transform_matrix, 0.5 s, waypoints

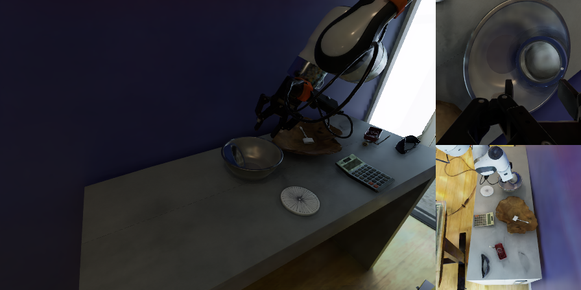R 569 363 149, 24 39 -89, 47 76 46, 55. Camera 162 782 458, 72 -44 -53, -53 -85 -1
matrix: -0.851 0.468 0.240 0.569 0.526 0.758 0.387 0.363 -0.001 0.455 -0.890 0.149; gripper: 0.055

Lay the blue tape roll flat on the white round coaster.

matrix: -0.785 0.536 0.311 0.614 0.620 0.681 0.390 0.428 -0.002 0.499 -0.867 0.147
